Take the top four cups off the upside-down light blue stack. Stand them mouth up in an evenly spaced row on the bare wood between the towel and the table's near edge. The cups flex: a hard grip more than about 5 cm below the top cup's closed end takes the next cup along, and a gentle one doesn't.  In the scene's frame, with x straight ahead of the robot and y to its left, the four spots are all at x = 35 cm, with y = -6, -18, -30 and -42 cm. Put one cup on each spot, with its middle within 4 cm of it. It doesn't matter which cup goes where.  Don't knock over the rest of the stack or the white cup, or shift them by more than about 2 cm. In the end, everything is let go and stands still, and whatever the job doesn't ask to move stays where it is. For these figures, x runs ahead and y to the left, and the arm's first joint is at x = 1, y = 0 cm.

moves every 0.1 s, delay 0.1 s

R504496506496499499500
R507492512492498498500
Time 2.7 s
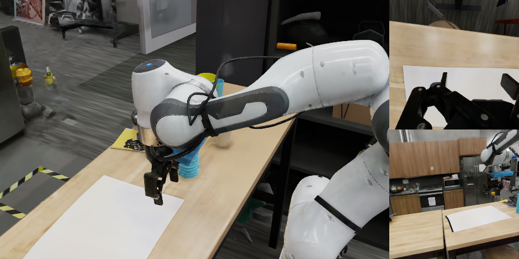C532 R485671442507600499463501407089e593585403

R513484522485496497500
R516477529480494497500
R515473533476493499500
R514472536474493500500
R513473536474493502500
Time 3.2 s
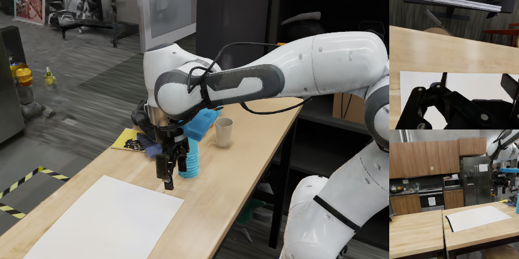C532 R493665451508597478468482407089e591584408

R513474537474493504500
R512475538475494507500
R512475539475494510500
R512477540476495512500
R511478541477496515500
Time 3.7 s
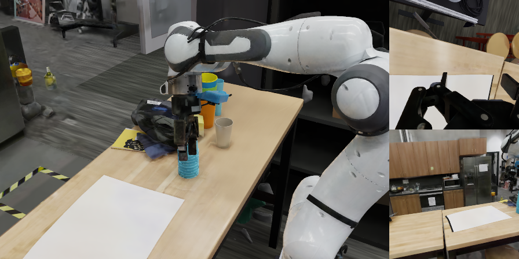C532 R500658464501586450478451416089e583582416

R510481541479497517500
R510483542480497519500
R510486542482498520500
R509488542484499521500
R508491543487501522500
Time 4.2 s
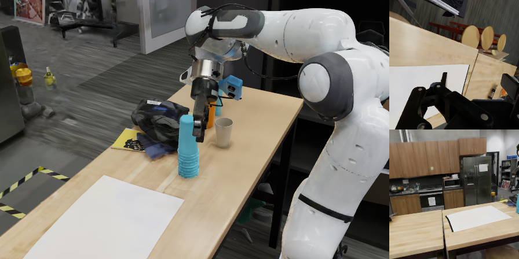C532 R505653477482569430494428431089e573582424

R508493543488502523500
R508496543491503524500
R508499543492503525500
R508502542494504525500
R508504542496505526500
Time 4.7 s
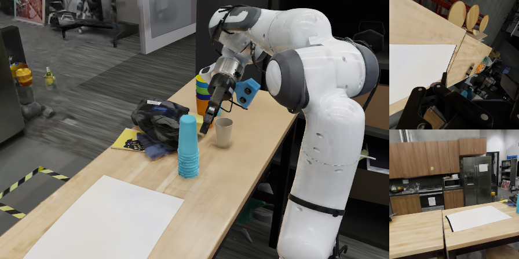C532 R509652490458550424514421440089e562584433

R507507542498506525500
R507508542500507525500
R508509541502508525500
R508509541503508525500
R508511540504509525500
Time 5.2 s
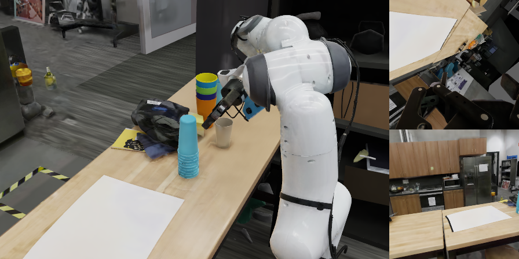C532 R511656504436533431531428437089e554589445

R508512539505510525500
R507514538507510524500
R506515537508511524500
R506515536510512523500
R506516535510512523500
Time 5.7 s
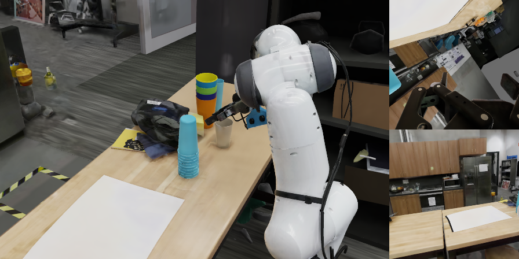C532 R514662517418517445538444426089e552595455

R506516533511513522500
R506516532512514522500
R506517531513515521500
R506517531514516521500
R506518531515516519500
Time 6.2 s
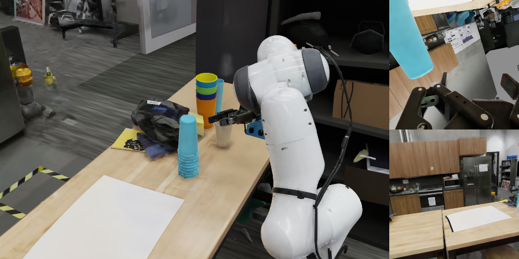C532 R516670529407503463534465413089e552602464

R506518531516517518500
R504512522512512513500
R504511521511512511500
R503509520511511510500
R503509521511512510500
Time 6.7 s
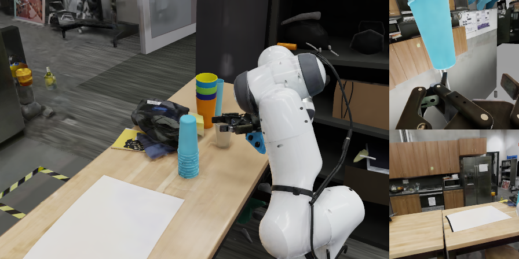C532 R517676538403492479522483404089e553607469

R503507516509509507500
R503507514508508506500
R502506513508508505500
R502505513507508505500
R502505513507508504500
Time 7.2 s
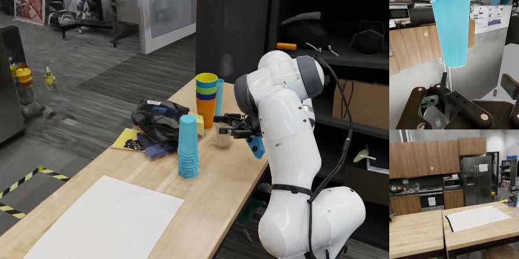C532 R518679542402487487514492401089e553609472

R502506513507507504500
R502506512507507504500
R502505512506507504500
R502504510505506503500
R502502507503504502500
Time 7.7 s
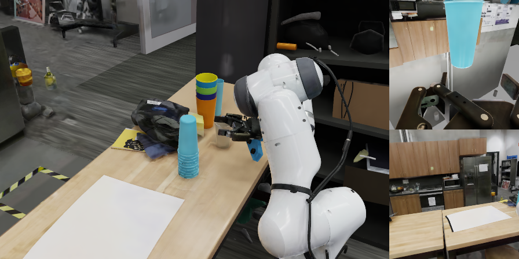C532 R518681545402483492508498400089e553611473

R501501506503503501500
R501499505502503501500
R501499505502503501500
R501499505502502501500
R501499504
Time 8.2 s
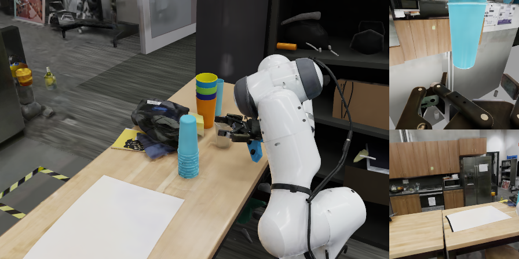C532 R518682546402483493507499400089e553611474

R501499503
R500499502
hold
hold
hold
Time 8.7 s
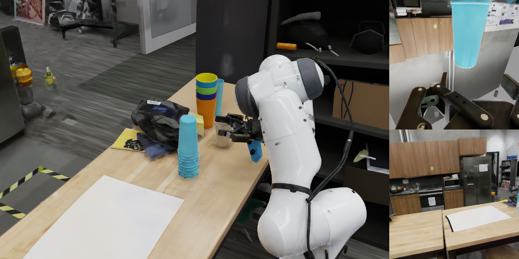C532 R518682546402482494506500400089e553612474

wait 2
R496504501
R492509501
R480509500
R470508499
R462506497
R458504496
R459502495
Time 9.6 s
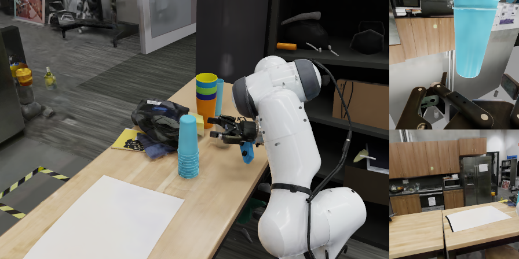C532 R508684547402482494506500400089e551612474

R464500494
R472498494
R483497495
R487498495
R489498495
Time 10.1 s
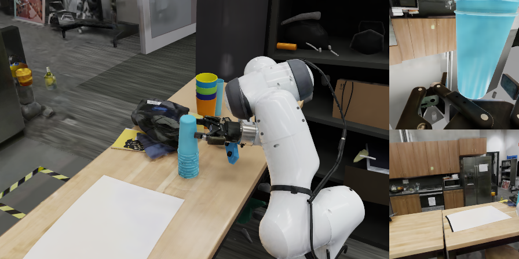C532 R497685547402482492508501400089e547611472

R489499494
R488499493
R488499493
R488499494
R488499494
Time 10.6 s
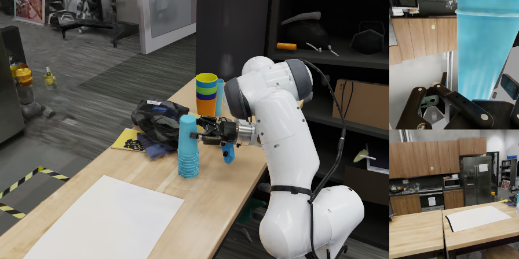C532 R494685546402482493507501400089e546611471

R491499494
R494499494
R497499494
R498499495
R499499495
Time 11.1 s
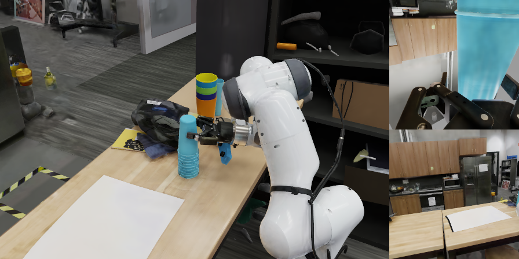C532 R492685546402482493507501400089e546610471

R499499496
R500499498
hold
hold
hold
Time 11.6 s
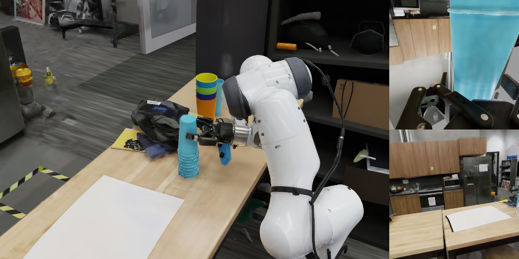C532 R491684545402482494506500400089e545609470

hold
hold
hold
R500500501500500500460
R500500501500500500460
R500500501500500500460
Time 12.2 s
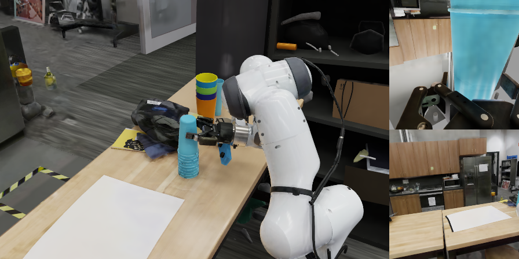C532 R491684545402483494506500400076e545609469

R500500501500500500464
R500499501500500500474
R500499500500500500483
R500487499500500500488
R501475498500500500489
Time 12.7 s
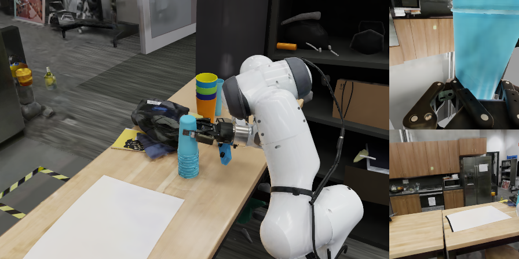C532 R492684545402483494506500400052e546608468

R501461498500500500489
R501452498
R501448496
R502448493
R502450491
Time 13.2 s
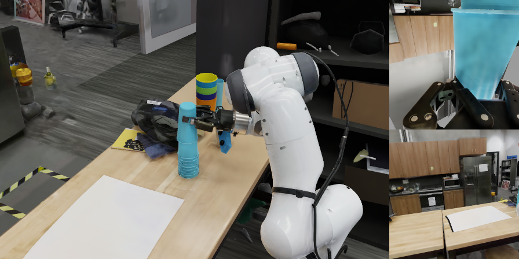C532 R491668547402481495505501400052e548602463

R502452490
R502453490
R501453490
R501468490
R501483490
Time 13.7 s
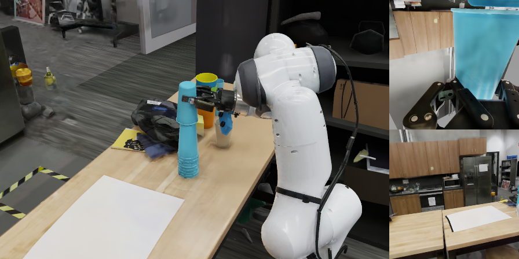C532 R491649547402481496504500400052e553594454

R501496491
R501504492
R501504494
R500502497
hold
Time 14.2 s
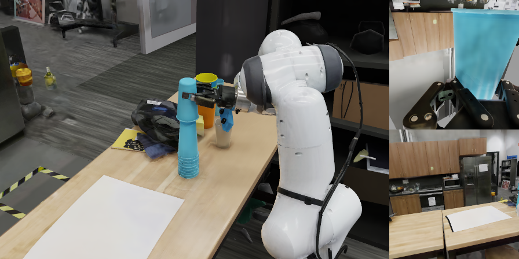C532 R492649545402482495505499400052e554592451

R500498500
R500498500
hold
hold
hold
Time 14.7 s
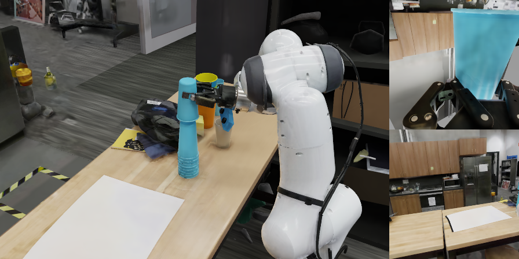C532 R492648544402483495506500400052e555591450

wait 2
R500497496496500499490
R500493491490500498490
R499493480482500496490
R499492471476500496490
R500495463472501496490
R501497460471501496490
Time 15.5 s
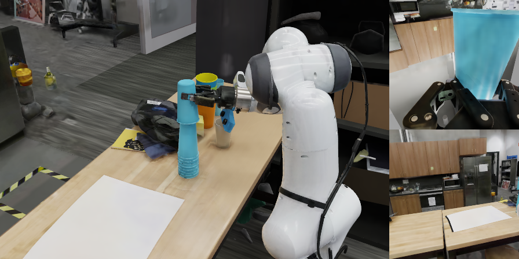C532 R491649539401488497505482402052e558588444

R501501459470501496490
R501503459469501496490
R500506460469501496490
R500507460469501496490
R499508461469501496490
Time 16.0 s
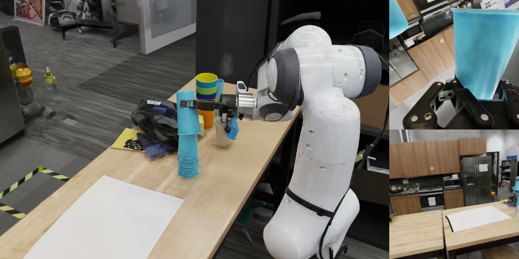C532 R491652526400495501502448414052e567583431

R499509462469501496490
R499509462470501496490
R499510463470501496490
R499511464470501495490
R498512465469501495490
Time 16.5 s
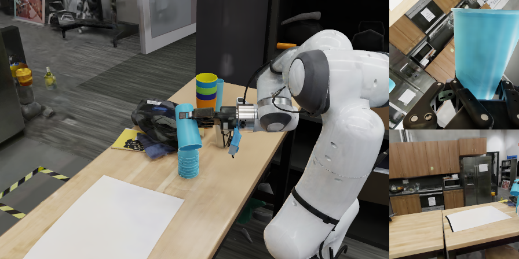C532 R490658513400503502496422438052e575581420

R498513466469501495490
R498514466469501496490
R499515467469501495490
R499516468469501495490
R499516469469502495490
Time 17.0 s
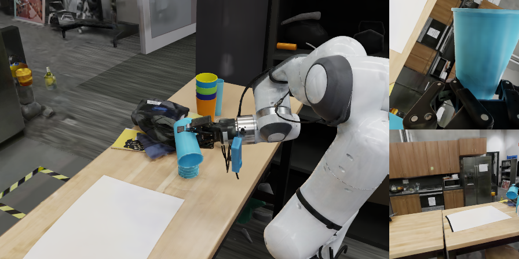C532 R490666500401511500489405469052e580582412

R499516470470502495490
R500518471469502495490
R500518471469501495490
R500519472469501495490
R499520473469501494490
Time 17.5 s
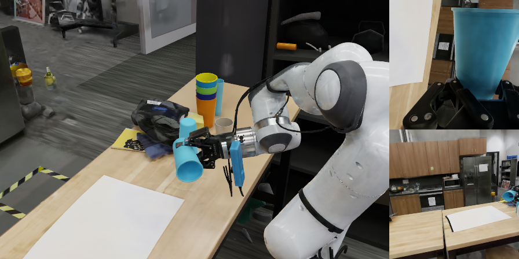C532 R489674489402518496482402504052e582582409

R499521474469502494490
R499522474469502494490
R499523475469502494490
R498524475468501494490
R498525477468501494490
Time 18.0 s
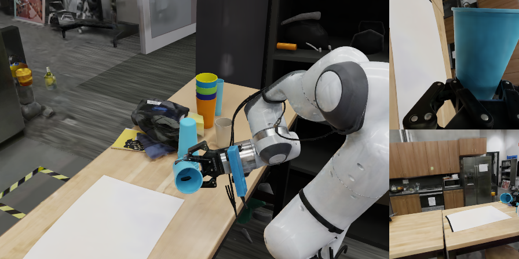C532 R489683478403522490476410537052e581582409

R497527478468501493490
R497530478468501493490
R496531478467500494490
R496532479467500494490
R495531480466500495490
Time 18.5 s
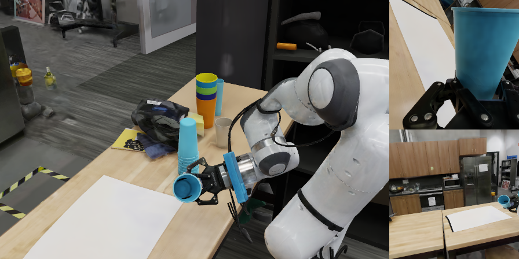C532 R489694469405526483469430565052e578581413

R495532481466500495490
R495532483466501495490
R495533485466501495490
R495533488466502495490
R494533492466502495490
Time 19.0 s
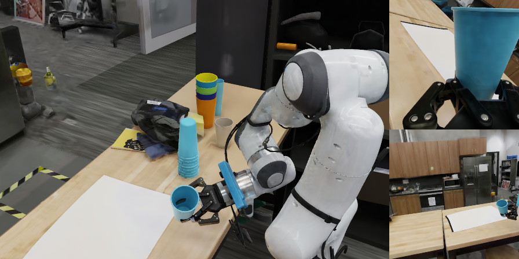C532 R490705459407526473464460585052e567582425

R493535495466502495490
R492536497468502496490
R492536499471502496490
R492532502476502497490
R491528504483502498490
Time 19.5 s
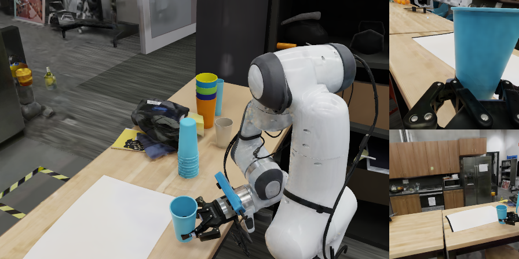C532 R490716454409523466463490592052e554587439

R491523506488502500490
R491518507491503501490
R491515507493503502490
R491513507495503502490
R492512506496503503490
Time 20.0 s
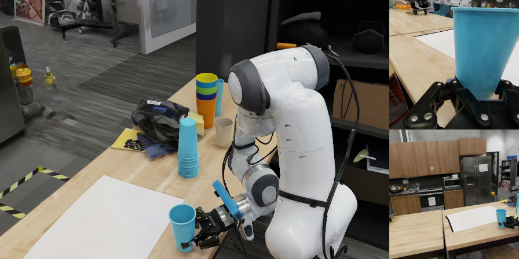C532 R490723453409523464463498593052e546592447

R492511506496502503490
R493511506496502503490
R493509507496503502490
R494509507497503502490
R494509507497503501490
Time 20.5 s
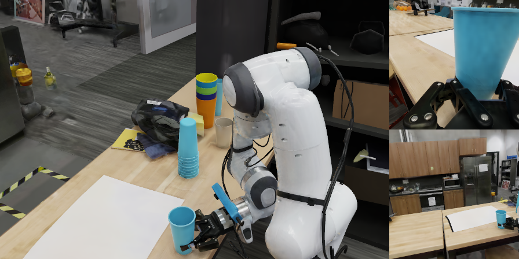C532 R489724453409521464463498593052e544594449

R494509507497503501490
R495509507497503501490
R495509507497503501490
R496509506497502501490
R498509504
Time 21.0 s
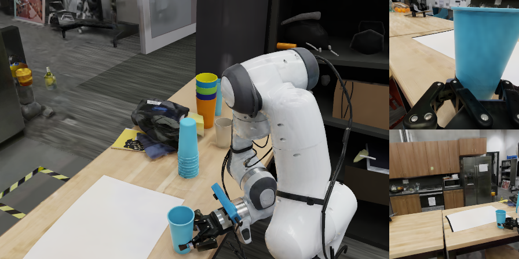C532 R488724454408519465464499593052e543595450

R501509503
R502509502
R503509502
R503509502
R503509502
R503505502500501497537
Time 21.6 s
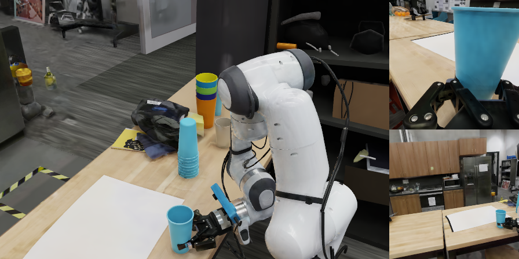C532 R487724454408517465464499593052e542596452

R503500502500501497537
R510496505500501497536
R516489507500501498526
R526481514500501499517
R534474519499500499508
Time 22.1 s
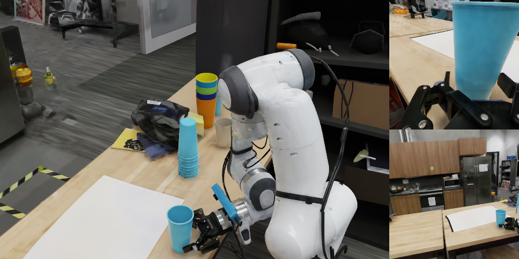C532 R490725456408519466465499594089e543595452

R535468523503500501500
R533464524507501502500
R527464522514500504500
R523465519520500505500
R520468517524499505500
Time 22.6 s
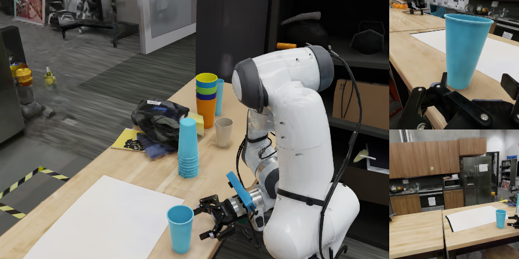C532 R500719466407521468465487593089e552592449

R520471515526499505500
R519472515527500506500
R519473514528500506500
R519474514528500506500
R519474514528500506500
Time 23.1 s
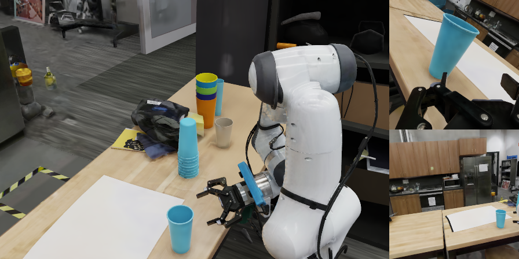C532 R506712475406524475467454582089e559587443

R518474515528500506500
R517475515528500505500
R516475516528500505500
R515475517528500505500
R515476519528500505500
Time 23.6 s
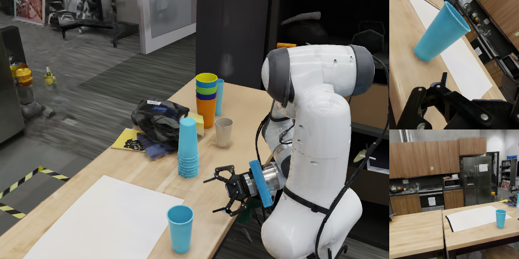C532 R510706483404524484472426561089e565585438

R515477520529500505500
R514478521529500505500
R513477522528500506500
R512476523528500507500
R510475524528500508500
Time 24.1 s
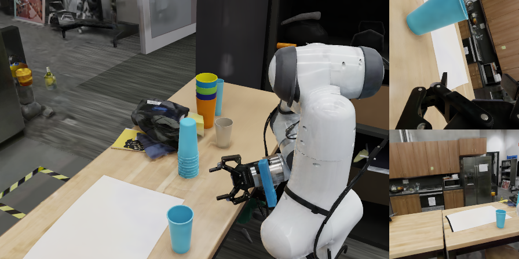C532 R514702492403523491475408530089e567584436

R510475524528500508500
R510476524527501508500
R510478525527501509500
R509479525527500509500
R509481526527500508500
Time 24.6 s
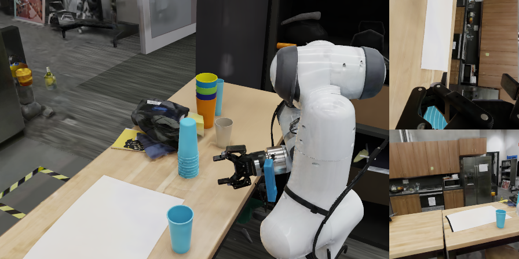C532 R516695501401517498483402495089e568585437

R509483527527500508500
R509484527527500508500
R510484527527499508500
R510485527527499507500
R509485528527499507500
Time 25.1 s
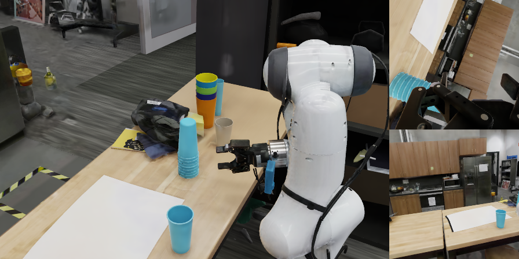C532 R517690511400509502491408461089e565587443

R508485528527500507500
R507485528528499508500
R507485528528499508500
R507486529528499507500
R507487529527499507500
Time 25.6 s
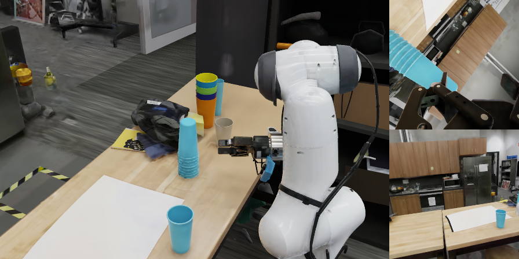C532 R518686522400501503497427431089e562592452

R507487529527499507500
R506487529528499508500
R506487530528499508500
R506488530528499507500
R507489530528498507500
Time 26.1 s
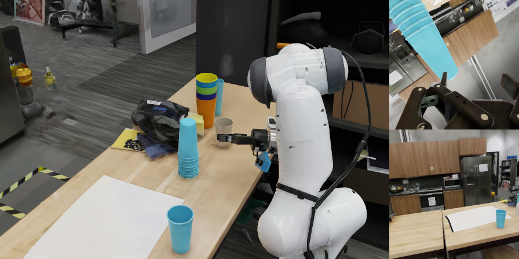C532 R519684533400493502502455411089e560598461

R507490522520498505500
R507491520519498505500
R507491519518499505500
R507490519518499506500
R507490514513499505500
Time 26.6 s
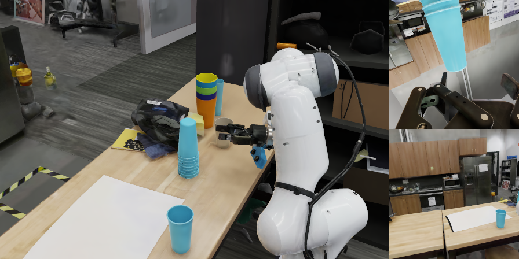C532 R518684540401488498504479402089e559604468

R507491512511499504500
R507491510510499504500
R507490511511500504500
R507490511511500504500
R507490511511499504500
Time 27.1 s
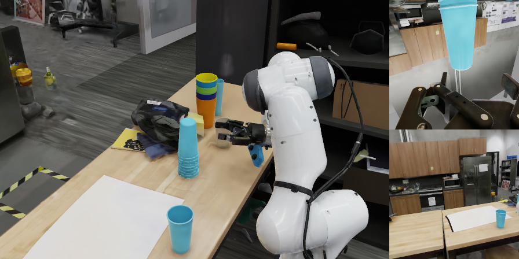C532 R518685544401486496505491400089e559608472

R508490510510499504500
R508489508507499503500
R508489505505499503500
R508488503503500502500
R508487502502500502500
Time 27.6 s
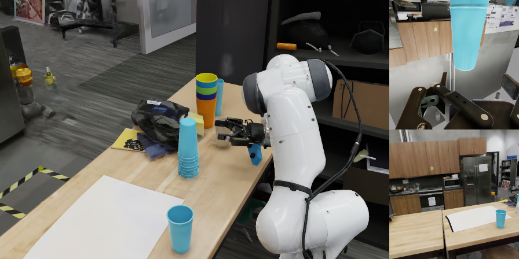C532 R518686546401484495506498400089e559611474

R508486502
R508486502
R507487501
R504490500
R501493499
